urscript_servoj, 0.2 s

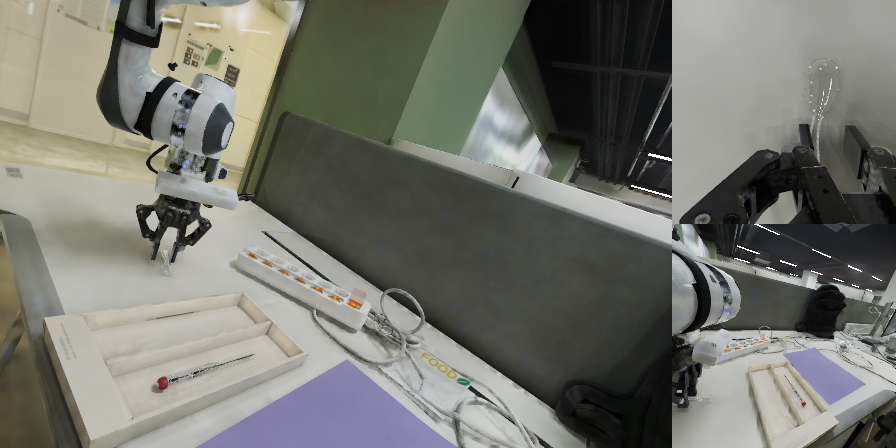R joints 26 39 13 -116 -17 153 -21, 441 370 19, -3 -1 -100, -95 32 2, 30. Camera 123 -220 336, 80 57 -21, 60 -71 37
servoj([0.4518, 0.6769, 0.2266, -2.0322, -0.2885, 2.6666, -0.3747])
rq_move(168)

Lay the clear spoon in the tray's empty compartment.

servoj([0.4708, 0.7094, 0.2095, -2.0038, -0.3108, 2.6938, -0.3607])
rq_move(169)
